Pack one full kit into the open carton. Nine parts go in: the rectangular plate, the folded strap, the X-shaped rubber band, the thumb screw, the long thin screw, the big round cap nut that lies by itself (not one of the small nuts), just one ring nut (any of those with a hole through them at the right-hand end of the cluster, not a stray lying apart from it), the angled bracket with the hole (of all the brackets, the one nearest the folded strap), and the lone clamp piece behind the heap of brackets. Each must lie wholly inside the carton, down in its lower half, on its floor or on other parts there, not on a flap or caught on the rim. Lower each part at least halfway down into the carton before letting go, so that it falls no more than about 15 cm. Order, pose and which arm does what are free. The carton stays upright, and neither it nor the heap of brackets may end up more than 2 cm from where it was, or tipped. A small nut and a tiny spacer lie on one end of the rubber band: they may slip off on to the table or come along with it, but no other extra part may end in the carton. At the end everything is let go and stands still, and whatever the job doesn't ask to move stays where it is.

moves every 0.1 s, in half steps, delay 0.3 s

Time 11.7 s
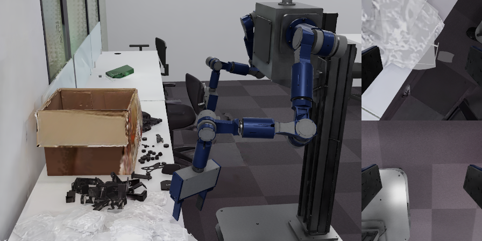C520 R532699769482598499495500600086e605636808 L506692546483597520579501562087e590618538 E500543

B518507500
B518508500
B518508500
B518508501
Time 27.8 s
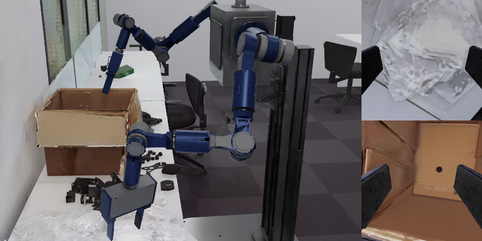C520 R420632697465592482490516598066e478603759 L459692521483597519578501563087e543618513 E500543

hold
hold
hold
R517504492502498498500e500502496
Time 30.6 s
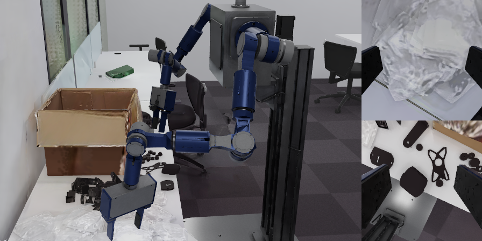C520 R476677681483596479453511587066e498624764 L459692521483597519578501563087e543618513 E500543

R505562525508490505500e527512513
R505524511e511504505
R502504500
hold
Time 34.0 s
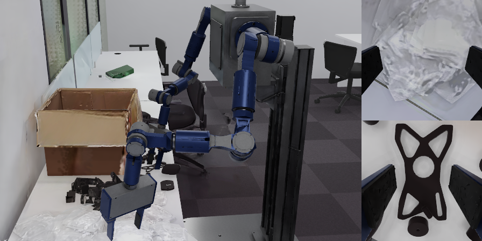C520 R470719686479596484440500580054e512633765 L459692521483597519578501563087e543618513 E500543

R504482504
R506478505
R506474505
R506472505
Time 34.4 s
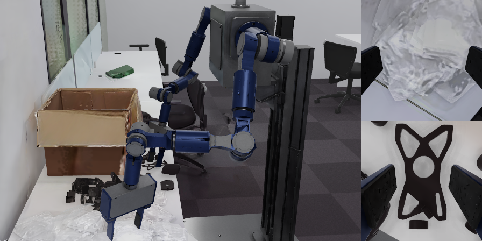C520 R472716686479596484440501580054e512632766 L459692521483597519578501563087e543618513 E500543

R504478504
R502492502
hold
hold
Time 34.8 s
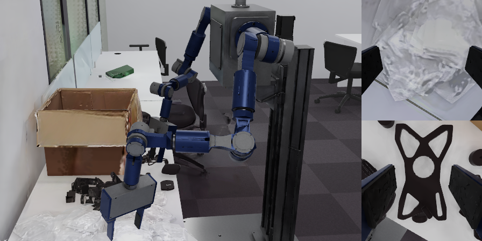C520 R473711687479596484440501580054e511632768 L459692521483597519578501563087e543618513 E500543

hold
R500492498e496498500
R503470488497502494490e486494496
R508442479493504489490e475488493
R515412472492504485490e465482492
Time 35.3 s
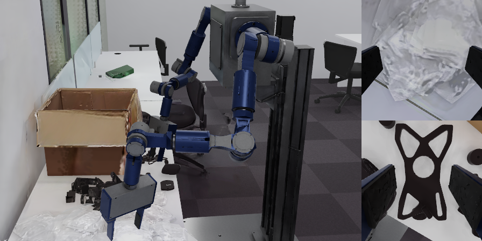C520 R473710687479597484440501580054e510631768 L459692521483597519578501563087e543618513 E500543

R528388469490502481490e455476489
R539372474490496479490e449470488
R554362486494490479490e447464486
R562358503498484484490e445460486
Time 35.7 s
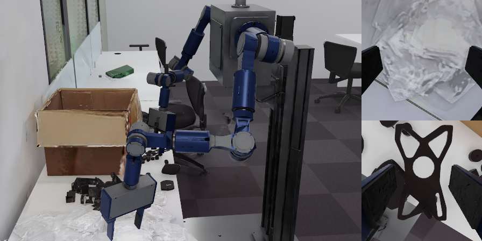C520 R476696684488597480443510581054e505628767 L459692521483597519578501563087e543618513 E500543

R568364524502478486490e447456488
R566378544505474491490e451454488
R558396559508472497490e455456491
R547416568512472501490e461458490
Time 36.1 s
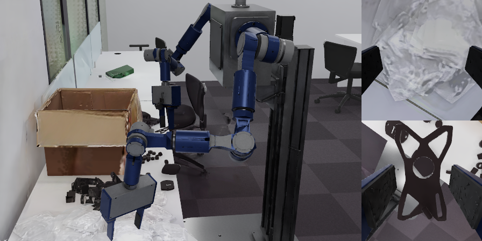C520 R489667682504597477438521576054e494621764 L459692521483597519578501563087e543618513 E500543

R533434564514476504490e469464490
R518454552510482503490e477474491
R509474531506488503490e488486499
R503492512e494494499
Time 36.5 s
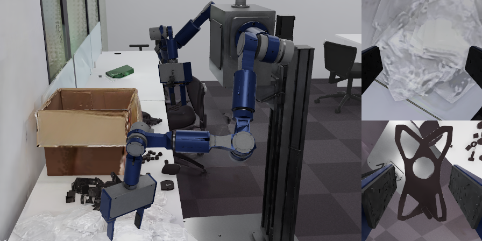C520 R500646695511598486425518564054e485612763 L459692521483597519578501563087e543618513 E500543

hold
hold
hold
hold
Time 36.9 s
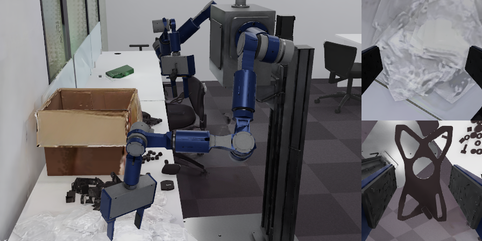C520 R502641700510599490421514559054e482609762 L459692521483597519578501563087e543618513 E500543

R479498492498508504490e498496502
R421486471491524509490e489482509
R344470454484544518490e478462518
R273448458481560528490e471446525
R230420486478566536490e471438527
R220398523477566540490e475436529
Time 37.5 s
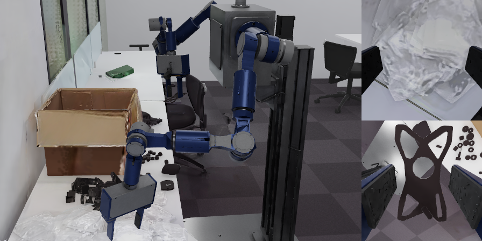C520 R490639696504599484428514568054e481606763 L459692521483597519578501563087e543618513 E500543

R244390556480560538490e479440530
R299402568486546531490e485450524
R379436553492528519490e492468513
R455474523497512508490e497490506
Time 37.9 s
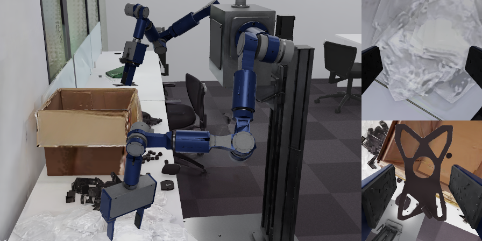C520 R436622695469592475463513592054e475594768 L459692521483597519578501563087e543618513 E500543

R491496505
hold
hold
hold
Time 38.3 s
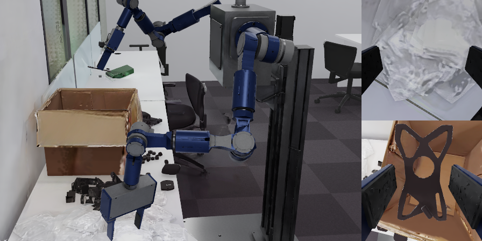C520 R413610703453585477478514597054e474588771 L459692521483597519578501563087e543618513 E500543

R490512497498500500490e502510496
R463546492496506498490e508534483
R435600489494512495490e516564464
R424656495497516492490e530590449
R436710511503516488490e545602441
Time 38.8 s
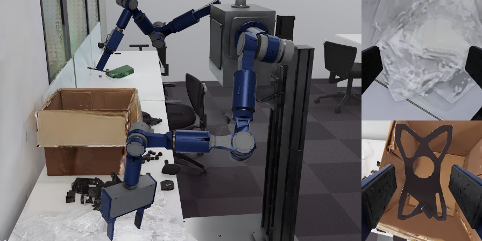C520 R411612703453586477479514597054e474590770 L459692521483597519578501563087e543618513 E500543

R467750524510514485490e557604440
R508768535518510484490e567598441
R546750535520502482490e566582447
R564700525518498484490e557560458
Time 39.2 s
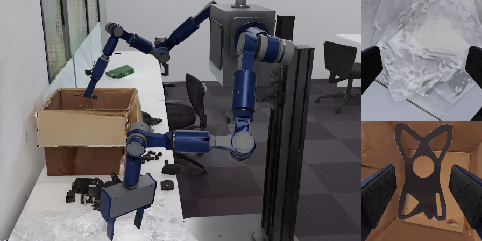C520 R397648704456588483491515598054e481607760 L459692521483597519578501563087e543618513 E500543

R551624516511498489490e537536474
R524548505505498494490e515514488
R504510500
hold
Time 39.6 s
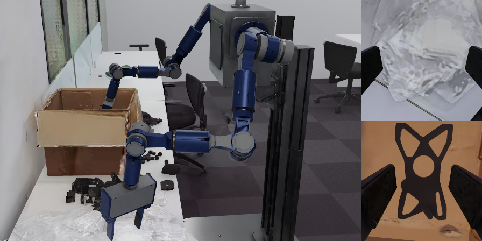C520 R406695711467594496494502600054e493623750 L459692521483597519578501563087e543618513 E500543

hold
hold
hold
R498500500500500500523
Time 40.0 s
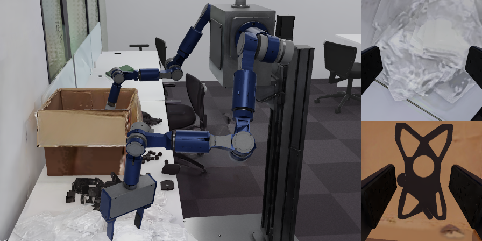C520 R407698712468595497493501600054e494624749 L459692521483597519578501563087e543618513 E500543

R500500500500500500523
R500500500500500500510
hold
hold
hold
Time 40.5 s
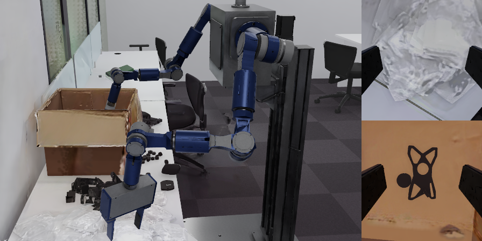C520 R407698712468595497493501600076e494624749 L459692521483597519578501563087e543618513 E500543

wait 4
R496486498498502502500e498498504
R485448494494504503500e487490511
R475398489492504503500e472476519
R473356487489504505500e461462526
R484328484487502507500e456454533
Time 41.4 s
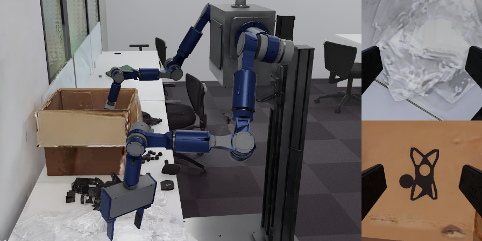C520 R406695710468595495493503600076e493623749 L459692521483597519578501563087e543618513 E500543

R502314486487498507500e455446539
R525314493491494505500e455438541
R544330501498492504500e459438540
R555356510502490504500e468440537
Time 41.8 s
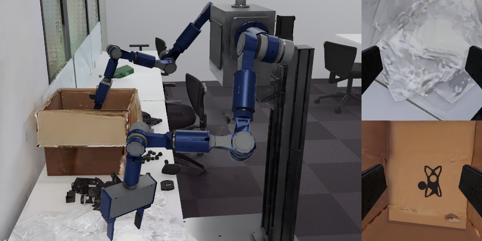C520 R403664707464593487495512599076e486615755 L459692521483597519578501563087e543618513 E500543

R559386517504492504500e476448532
R550420518506494503500e483460524
R531456512506496501500e488474513
R511484505e495490506
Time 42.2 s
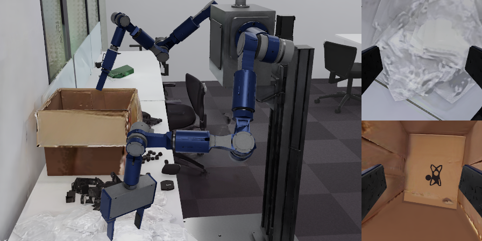C520 R412630707463591483489513598076e478603762 L459692521483597519578501563087e543618513 E500543

R502498502
hold
hold
hold
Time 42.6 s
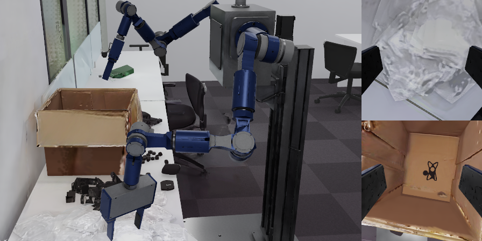C520 R418622709462591485487510599076e476598765 L459692521483597519578501563087e543618513 E500543

R512504499e503504508
R546514501500496496500e509508523
R592530504501490490500e517514542
R635548513506488487500e526516557
R670562529512486481500e533514566
R694570550517482476500e537512569
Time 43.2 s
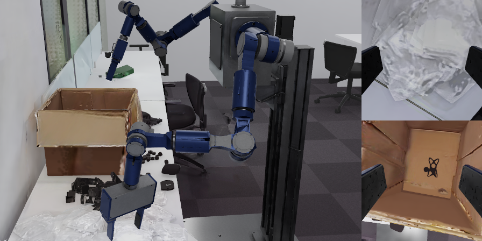C520 R425623709464592484485511598076e477598769 L459692521483597519578501563087e543618513 E500543

R698566567519482474500e539508567
R682556577521484474500e536504558
R645538573518486480500e529502544
R587520550514492487500e519500526
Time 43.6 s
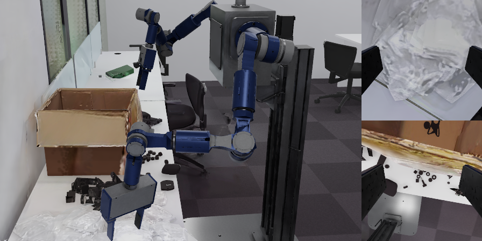C520 R461636716480597490476505597076e484601781 L459692520483597519578501563087e543618513 E500543

R534508520507496495500e507500511
R506502503
hold
hold
